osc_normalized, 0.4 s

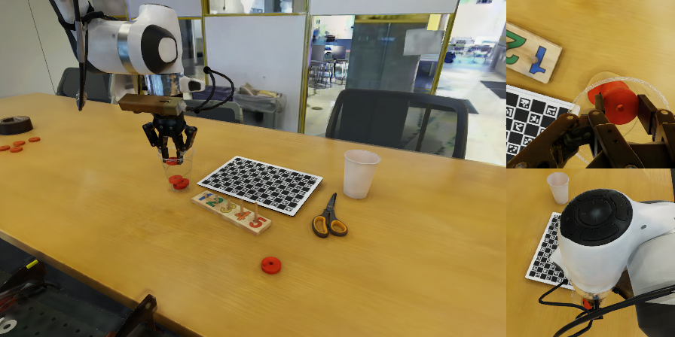R 560 100 95, -2 2 -100, -16 99 2, 37. Camera -3 -359 407, 83 34 -44, 38 -92 0

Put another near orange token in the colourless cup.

[-0.005, 0.003, -0.009, 0.000, 0.000, 0.000, 0.99]
